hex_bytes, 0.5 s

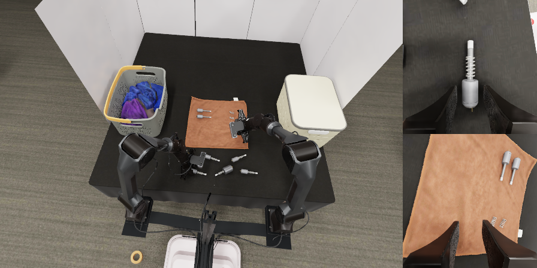R 177 928 605, -36 84 40, -16 -48 86, 29. L -37 1013 408, 29 95 -10, -28 -2 -96, 35. Camera 1031, 0 85 52, 100 0 0

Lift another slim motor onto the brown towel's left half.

800800800800800800B4180480180583280080CC27
